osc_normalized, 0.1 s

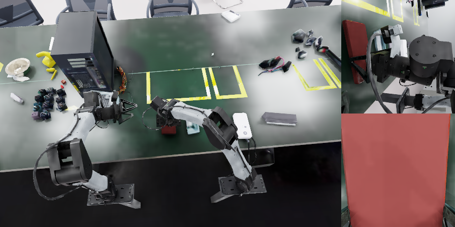R 348 20 25, 25 4 -97, 0 -100 -4, 82. L 338 187 196, 26 -91 -33, -8 -36 93, 97. Camera -127 23 946, 50 -2 -86, -7 -100 -2

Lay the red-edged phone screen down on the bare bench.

[-0.001, 0.002, -0.005, 0.000, 0.000, 0.000, 0.17, 0.000, 0.000, 0.000, 0.000, 0.000, 0.000, -0.99]
